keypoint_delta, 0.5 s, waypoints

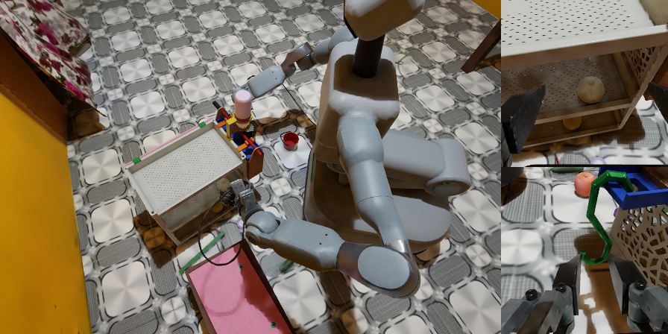R -3 1204 772, 15 49 -86, -94 -18 -28, 25. L -74 968 477, -37 56 74, 89 0 45, 87. Camera 1366, 0 87 50, 100 0 0

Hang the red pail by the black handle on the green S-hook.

R499499499511503504489499498 L500500500504500502496500498
